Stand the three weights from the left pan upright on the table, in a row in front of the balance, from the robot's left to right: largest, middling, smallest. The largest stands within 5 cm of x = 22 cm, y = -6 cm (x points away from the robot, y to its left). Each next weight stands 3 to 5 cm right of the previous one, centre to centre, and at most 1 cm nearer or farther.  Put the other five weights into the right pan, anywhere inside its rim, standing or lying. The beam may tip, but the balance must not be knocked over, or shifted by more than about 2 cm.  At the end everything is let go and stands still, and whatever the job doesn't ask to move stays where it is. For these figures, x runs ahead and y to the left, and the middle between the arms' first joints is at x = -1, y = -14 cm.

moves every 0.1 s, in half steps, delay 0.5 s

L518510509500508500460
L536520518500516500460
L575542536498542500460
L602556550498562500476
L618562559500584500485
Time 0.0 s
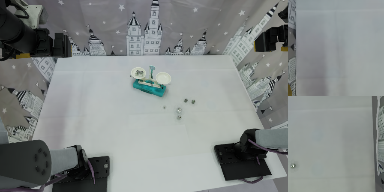C558 R613580349497589546600500507094 L436580332496589546600500509094

L623564564502596498500
L620560563502606498500
L620556559504610497500
L619552555504614497500
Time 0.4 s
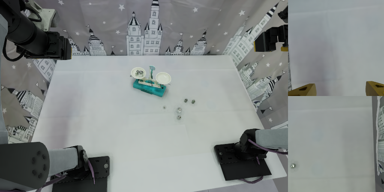C558 R613580349497589546600500507094 L445585336503590544600500492035

L619544553508616497500
L621538552509618494500
L623542546507618495500
L627552541503616495500
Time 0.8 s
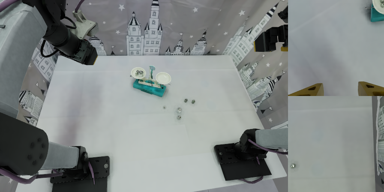C558 R613580349497589546600500507094 L463598345523591534584498446032

L627560533499614496500
L613560521497598494500
L597558510495582495500
L565544491491558495500
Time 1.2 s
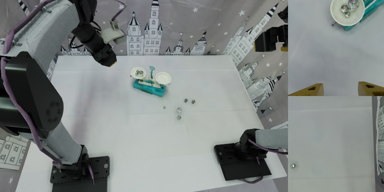C558 R613580349497589546600500507094 L481607356537591517543499410032

L546532484491540495500
L524516476489524496500
L514506475489514496500
L510500478489508496500
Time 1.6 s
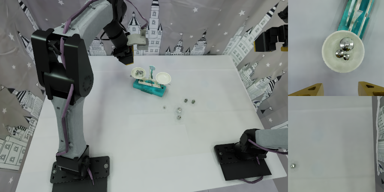C558 R613580349497589546600500507094 L499618366541591499493502400032

L510500478489506496500
L510502478489506496500
L510504478489504496500
L509502482489504496500
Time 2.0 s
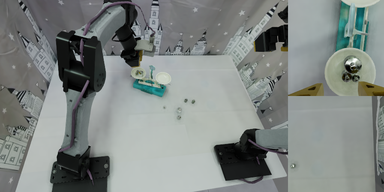C558 R613580349497589546600500507094 L504622366540592494478503402032

L508502486493502497500
L503500493
L501500496
hold
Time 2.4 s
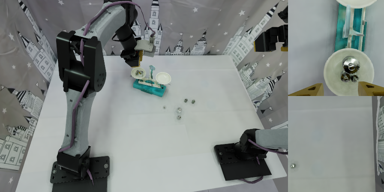C558 R613580349497589546600500507094 L504622365540591492477502403032

hold
hold
L499514492
L500528488
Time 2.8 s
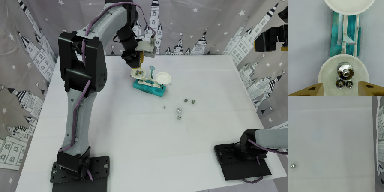C558 R613580349497589546600500507094 L505622364542590489476499403032

L502530489
L509512503510500496500
L510496512515498495500
L510500510513498496500
L510506509510498498500
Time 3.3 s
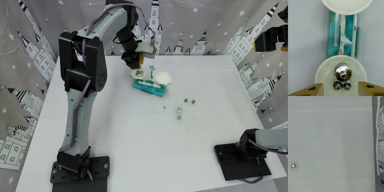C558 R613580349497589546600500507094 L505627361540590484476494403032

L509510507508498499500
L509512507506498499500
L507512505
L506504509506498499500
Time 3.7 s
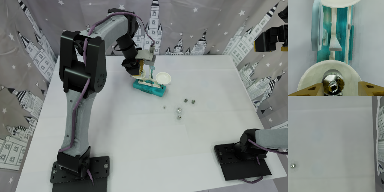C558 R613580349497589546600500507094 L505631360541590485475496403032

L504500513506496499500
L504498511506496499500
L504498510
L503498508
